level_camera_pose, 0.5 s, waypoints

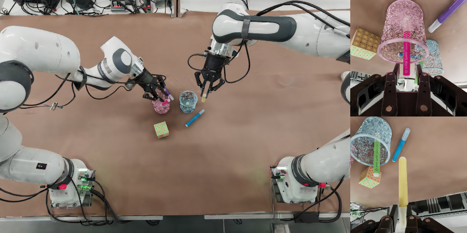R 123 808 401, -23 70 -67, 95 0 -32, 15. L -61 913 441, 62 71 -35, 48 1 88, 32. Camera 1038, -1 94 35, 100 1 0
R531702350477570433595500468015 L485728360562571465548501588032

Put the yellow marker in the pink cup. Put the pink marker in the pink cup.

R519691351477570433595500468000 L484721360562571466548501588031
